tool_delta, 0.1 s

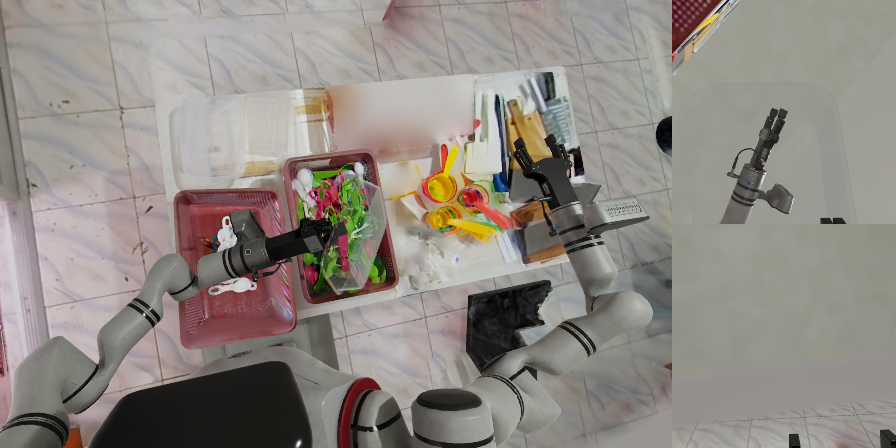R 501 569 206, -15 29 95, 99 -1 16, 63. L 115 595 36, 92 -27 29, -39 -74 55, 2. Camera 866, 17 98 7, 98 -17 0

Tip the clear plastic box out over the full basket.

R500500500 L496504494493499498498
